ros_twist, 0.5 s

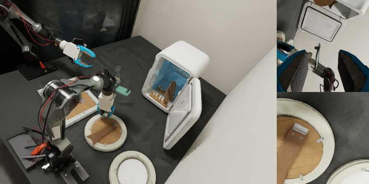R 277 -218 54, 10 1 -100, 68 -73 6, 26. L 277 60 228, 54 -84 -1, 36 22 91, 49. Camera -44 -707 863, 52 50 -69, 83 -50 27

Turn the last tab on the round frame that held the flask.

right_twist: {linear: {x: 0.026, y: 0.012, z: -0.019}, angular: {x: -0.01, y: -0.01, z: -0.13}}
right_gripper: {position: 0.025}
left_twist: {linear: {x: 0.000, y: 0.000, z: 0.000}, angular: {x: 0.00, y: 0.00, z: 0.00}}
left_gripper: {position: 0.050}
